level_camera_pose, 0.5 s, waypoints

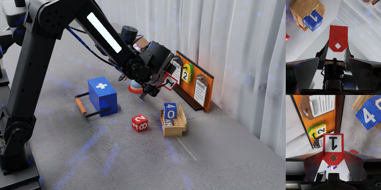R 73 461 845, 35 53 78, -57 77 -27, 43. L 26 452 887, 55 11 -83, 62 -72 32, 55. Camera 611, 0 53 85, 100 0 0
R518615461535553578443577473043 L507613472555511417562428532055

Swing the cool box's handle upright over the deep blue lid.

R519615463540551576435574484033 L490609472563524426566433534043
